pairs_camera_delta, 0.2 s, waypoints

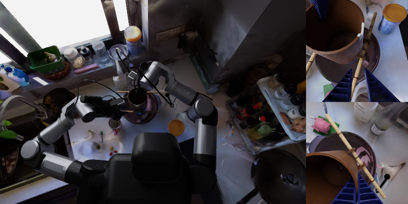R -64 -67 1113, -29 16 95, 57 -77 30, 5. L -152 45 1084, 62 4 78, 34 89 -31, 26. Camera 1263, 2 -34 -94

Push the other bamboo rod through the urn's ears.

R: position x=+2 y=+0 z=+1 rotation rx=+0.0 ry=+0.1 rz=+0.1 grip=-5 | L: grip=-1
